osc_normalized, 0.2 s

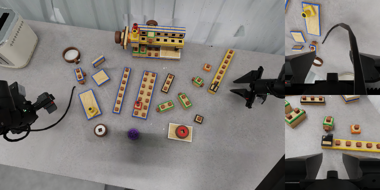R 470 -348 84, 30 60 -74, 92 -38 6, 40. L 281 332 179, 40 -1 -91, -55 80 -25, 70. Camera 134 1 757, 37 3 -93, 8 -100 0

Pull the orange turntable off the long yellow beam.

[0.080, 0.014, 0.121, -0.342, -0.155, 0.424, -0.06, 0.000, 0.000, 0.000, 0.000, 0.000, 0.000, -0.51]
